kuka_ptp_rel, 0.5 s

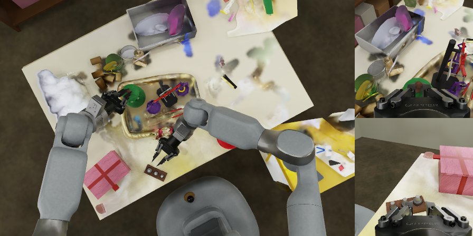R joints -8 61 -63 62 39 17 -63, 415 22 67, -31 79 -53, 93 37 1, 23. L joints -23 -71 89 -52 -81 21 35, 696 -30 199, 26 -59 -76, -91 -41 1, 13. Camera 469 -108 1263, 5 -3 -100, -47 -88 0

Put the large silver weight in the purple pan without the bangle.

R: PTP_REL {A1 -1.18, A2 0.73, A3 1.47, A4 -0.37, A5 -1.13, A6 -0.15, A7 -0.34}
R: GRIP(21.5)
L: GRIP(0.0)
